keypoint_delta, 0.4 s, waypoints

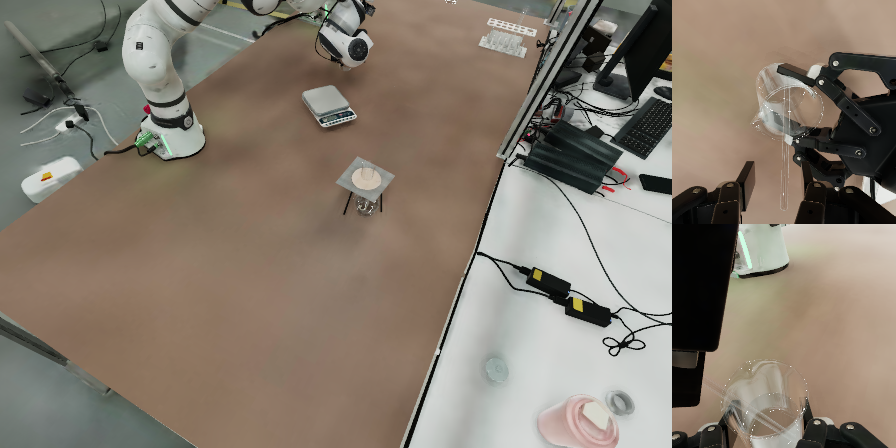R 89 844 1456, -6 59 81, 100 0 7, 53. L 45 776 1458, -29 89 -34, 37 -22 -90, 42. Camera 880, 5 81 58, 100 -6 0

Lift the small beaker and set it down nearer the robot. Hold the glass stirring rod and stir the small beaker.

R500500500541500502460500497 L499501494484508536515491464
